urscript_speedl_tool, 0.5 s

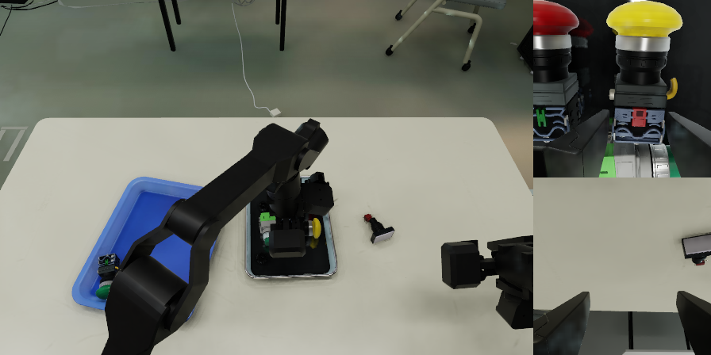R 344 520 233, -5 78 62, -100 0 -8, 55. L 42 613 323, 10 100 1, 0 1 -100, 36. Camera 649, 0 81 58, 100 0 0

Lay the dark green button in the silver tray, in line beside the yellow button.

speedl(in_tool([0.000, 0.000, 0.000, 0.00, 0.00, 0.00]), a=5) # right
rq_move(88) # right
speedl(in_tool([-0.048, 0.015, -0.095, 0.06, 0.01, 0.20]), a=5) # left
rq_move(147) # left
